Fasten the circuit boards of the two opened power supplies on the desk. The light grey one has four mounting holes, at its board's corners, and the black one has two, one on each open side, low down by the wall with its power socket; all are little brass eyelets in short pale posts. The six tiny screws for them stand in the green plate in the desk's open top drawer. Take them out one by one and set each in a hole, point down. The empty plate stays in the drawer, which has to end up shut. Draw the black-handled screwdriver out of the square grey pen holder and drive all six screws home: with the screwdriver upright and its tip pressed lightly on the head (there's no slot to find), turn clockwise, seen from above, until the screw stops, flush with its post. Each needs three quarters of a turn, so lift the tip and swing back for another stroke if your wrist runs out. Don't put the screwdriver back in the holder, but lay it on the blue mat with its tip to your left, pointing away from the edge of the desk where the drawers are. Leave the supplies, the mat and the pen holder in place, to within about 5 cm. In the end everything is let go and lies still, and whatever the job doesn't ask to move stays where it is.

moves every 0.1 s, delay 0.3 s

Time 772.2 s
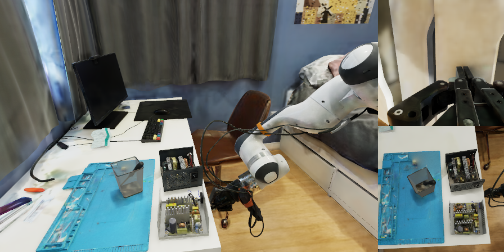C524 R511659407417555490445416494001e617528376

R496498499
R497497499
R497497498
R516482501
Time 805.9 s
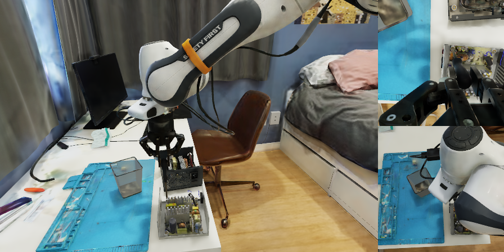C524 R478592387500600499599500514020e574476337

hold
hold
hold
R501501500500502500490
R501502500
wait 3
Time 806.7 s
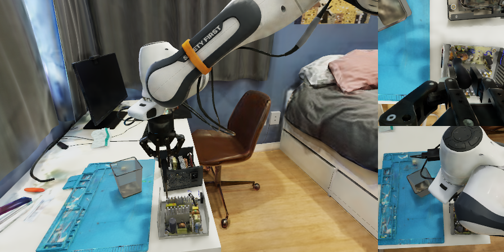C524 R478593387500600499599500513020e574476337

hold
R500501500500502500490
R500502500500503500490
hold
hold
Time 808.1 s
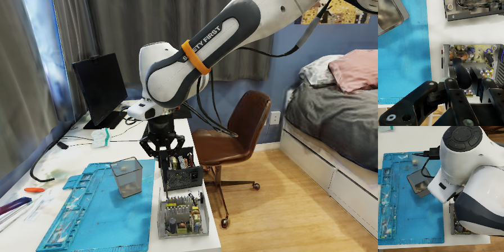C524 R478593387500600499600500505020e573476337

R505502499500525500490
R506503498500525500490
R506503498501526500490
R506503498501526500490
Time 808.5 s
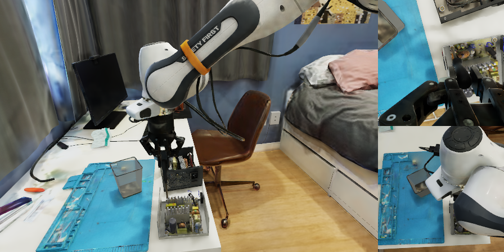C524 R478593387500600499599500484020e573476336

R506503498501526499490
R506502498500526499490
R505502498500526499490
R506502498500526499490
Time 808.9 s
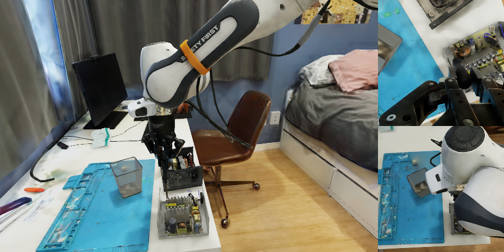C524 R478593387500600499591500458020e572475335

R506502498500525499490
R506502498500525499490
R506502498500526499490
R506503497501526499490
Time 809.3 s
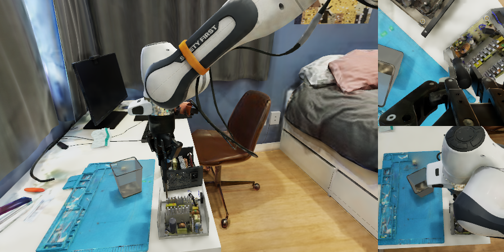C524 R478593387500600499576500435020e572475334

R506503497501526499490
R506503497501526499490
R506503498500526499490
R506503498500526499490
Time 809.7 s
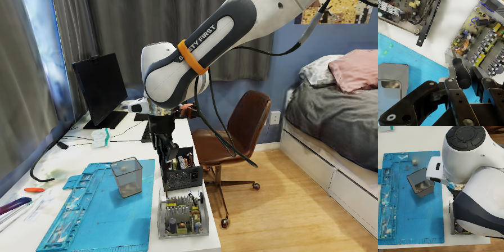C524 R479593387500600499558499419020e571475333

R506503498500525499490
R505503498500525499490
R505503497500522499490
R505503497500518499490
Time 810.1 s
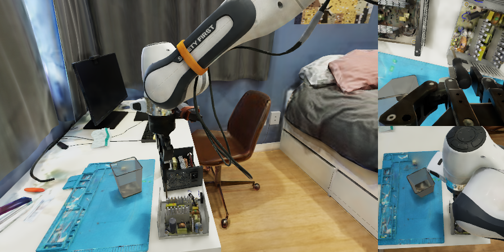C524 R479593387500600499531499405020e571474332

R505503497500511499490
R505502498500506499490
R505502498
R505502498
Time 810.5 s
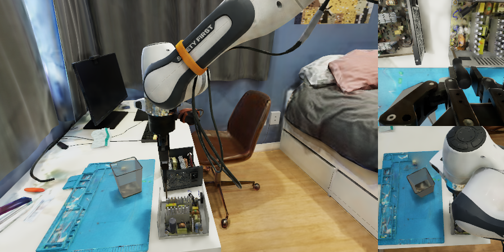C524 R479593387500600499509499400020e570474331

R505502498
R505502497
R505502497
R505502498
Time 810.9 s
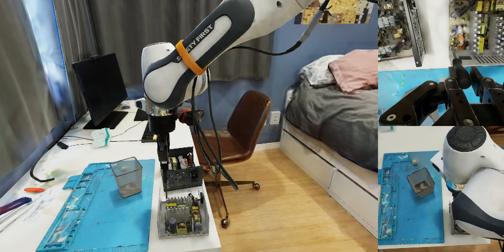C524 R479593387500600499505499400020e570474331

R504502498
R502502498
R501502498
R500502499
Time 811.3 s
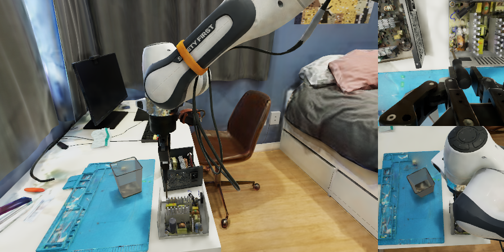C524 R480593387500600499505499400020e571474331

R500502499
R500502499500504500490
R500502499500509500490
R500502499500517500490
R500502499500524499490
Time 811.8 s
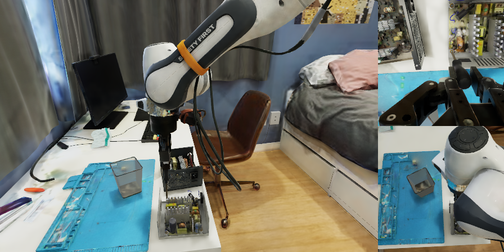C524 R480593387500600499505499400020e571474331

R499502499500531500490
R499502499500535500490
R499502500500538500490
R499502500500539500490
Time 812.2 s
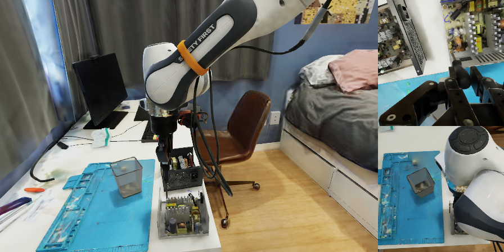C524 R480593386501600500486500401020e571473330

R499502501500539500490
R499502502500539500490
R500502502500540500490
R500502502500540500490
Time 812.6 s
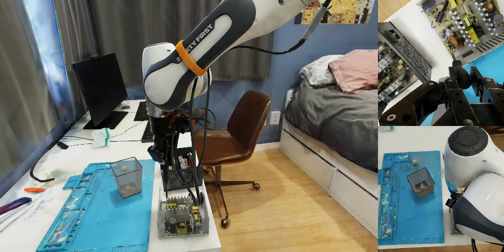C524 R480593386501600499450500413020e570473329

R500502503500540500490
R500502503500540499490
R501502503500540499490
R501502503500540499490
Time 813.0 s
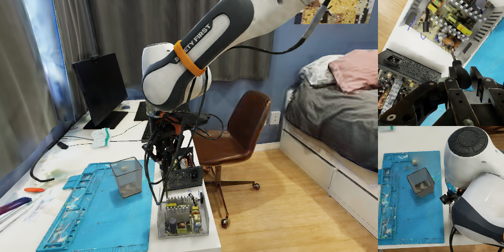C524 R479593385500600499419499441020e569473328

R501502503500533499490
R502502503500527499490
R501502502499517499490
R501502503499510499490
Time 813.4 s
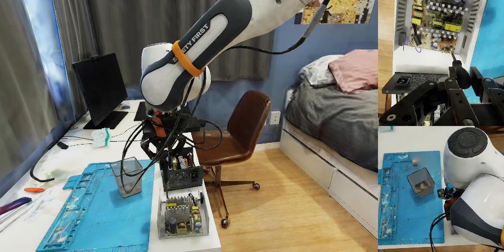C524 R479593385500600499402500478020e568473326

R502502503499505499490
R502502503
R501502502
R501502502
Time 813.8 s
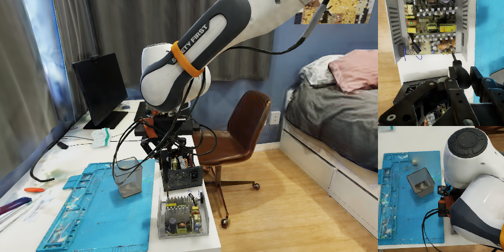C524 R479594385500600499400500496020e568473326

R501502502
R500502501
R500501501
hold
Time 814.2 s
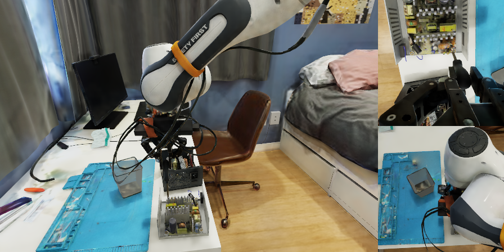C524 R479594386500600499400500498020e568473326

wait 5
R500502500500504500490
R500502500500509500490
R500502500500518500490
R499502500500524499490
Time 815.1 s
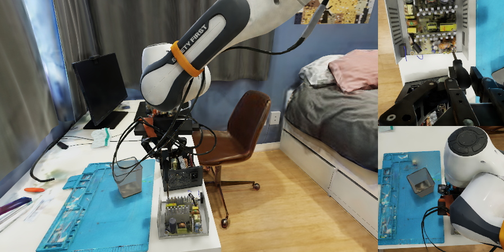C524 R479594386500600499400500499021e568473326

R499502500500531499490
R499502499500535500490
R498503499500538500490
R498503499499539500490
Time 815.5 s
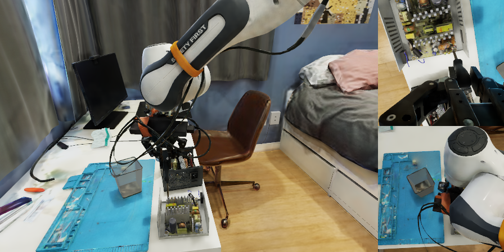C524 R479594386500600499401500513021e567473326

R498503498499539500490
R497503498499539500490
R497503498500540500490
R497503498500540500490
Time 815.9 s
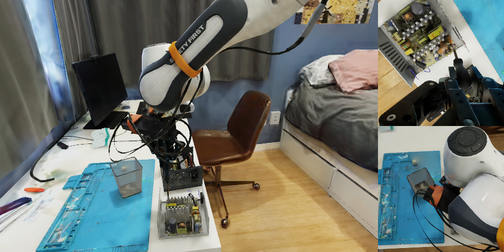C524 R479594386500600499413500549021e567473325

R496503498499540500490
R496503498499540500490
R496503499499540500490
R496503499499540500490
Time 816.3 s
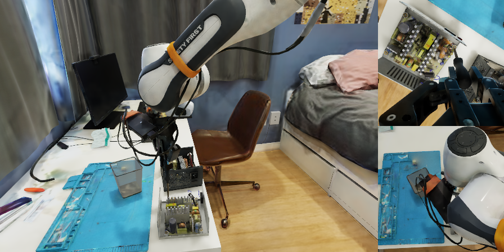C524 R480594387500600500440500580021e566473324

R495503499500534500490
R495503499500528500490
R494503499500517500490
R495503499499509501490
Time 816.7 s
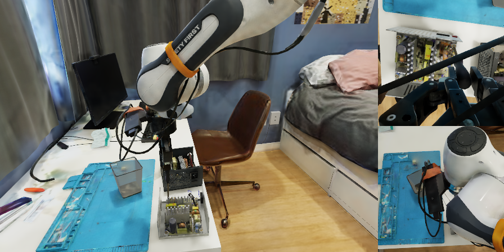C524 R480594387500600499482501598021e565473323

R495503500499504501490
R495503500
R495503499
R495503499
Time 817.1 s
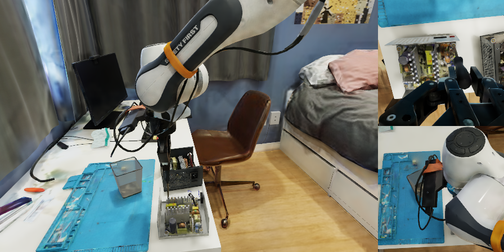C524 R480594386501600500499500600021e564473322

R495503499
R495503499
R495500499
R495497499
R495492499
R494487499
R494473499
R493458499
